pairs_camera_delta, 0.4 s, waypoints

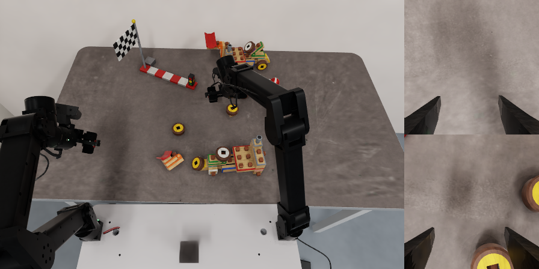R 90 -150 995, -8 12 99, 98 -15 10, 69. L -361 23 757, 8 12 99, 98 17 -10, 56. Camera 836, 1 -52 -86

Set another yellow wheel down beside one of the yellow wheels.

R: position x=+84 y=-29 z=+24 rotation rx=+4.5 ry=+3.7 rz=+6.7 grip=+1 | L: position x=+0 y=+0 z=+0 grip=+1
